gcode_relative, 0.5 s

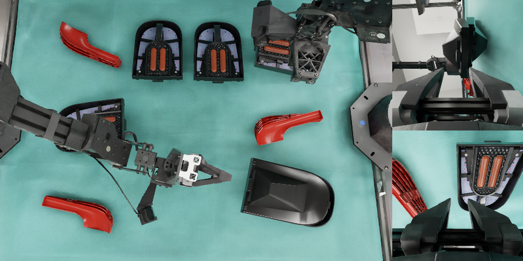R 129 -232 97, 2 0 -100, 99 -12 2, 26. L -125 -72 97, -21 -97 -13, 5 13 -99, 40. Camera -192 -10 791, 23 -1 -97, 1 -100 1

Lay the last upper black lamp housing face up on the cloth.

T1 G91 G1 X0.1 Y-0.8 Z-0.4 A-0.1 B0.1 C-0.2 S24.6
T2 G91 G1 X-7.9 Y-20.1 Z-8.2 A-0.6 B-1.1 C7.2 S39.6
